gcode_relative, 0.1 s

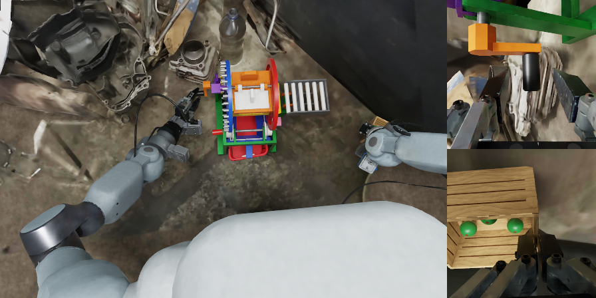R 385 -466 49, 41 -28 -87, 56 83 0, 3. L 533 94 95, 79 -52 -32, -37 0 -93, 42. Camera 104 48 1194, 22 -2 -98, -9 -100 0

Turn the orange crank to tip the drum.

T1 G91 G1 X0.0 Y0.0 Z0.0 A0.0 B0.0 C0.0 S0.0
T2 G91 G1 X0.3 Y-0.2 Z0.0 A0.0 B0.0 C0.0 S0.0
